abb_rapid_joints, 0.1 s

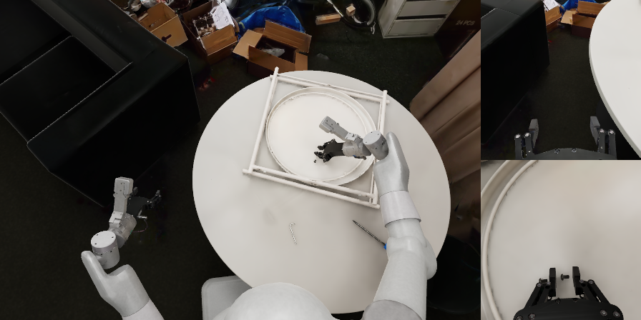R joints 47 37 -36 -47 4 23 62, 586 -310 41, 37 46 -81, 78 -63 0, 22. L joints 3 9 -25 -115 21 53 -58, 457 326 136, 77 -23 -59, -26 -97 4, 71. Camera 128 49 1113, 39 -4 -92, -11 -99 0
T_ROB_R: MoveAbsJ [46.7,37.2,-35.5,-46.5,4.4,22.7,62.4], vmax, fine, tool0;
T_ROB_R: g_MoveTo 21.9;
T_ROB_L: MoveAbsJ [2.8,9.4,-25.3,-114.6,21.4,52.6,-58.5], vmax, fine, tool0;
T_ROB_L: g_MoveTo 70.6;

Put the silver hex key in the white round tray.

T_ROB_R: MoveAbsJ [37.3,42.5,-30.3,-64.3,9.1,33.4,56.9], vmax, fine, tool0;
T_ROB_R: g_MoveTo 22.1;
